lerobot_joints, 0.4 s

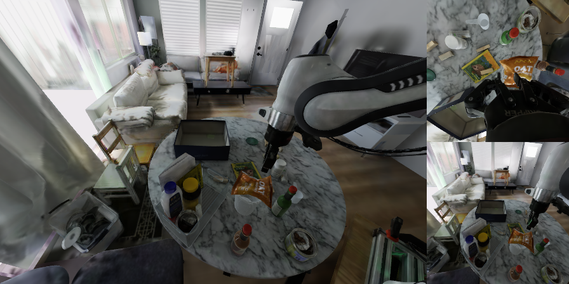R joints 25 -4 -21 -131 3 128 -23, 500 48 222, -3 6 -100, -42 91 7, 42. Camera 379 434 601, 57 -54 -63, -66 -75 5
{"j1.pos": 25.2, "j2.pos": -3.7, "j3.pos": -21.0, "j4.pos": -131.1, "j5.pos": 2.9, "j6.pos": 127.9, "j7.pos": -23.4, "grip.pos": 47}

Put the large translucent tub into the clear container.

{"j1.pos": 25.1, "j2.pos": 2.1, "j3.pos": -21.2, "j4.pos": -127.2, "j5.pos": 7.6, "j6.pos": 128.7, "j7.pos": -27.9, "grip.pos": 47}
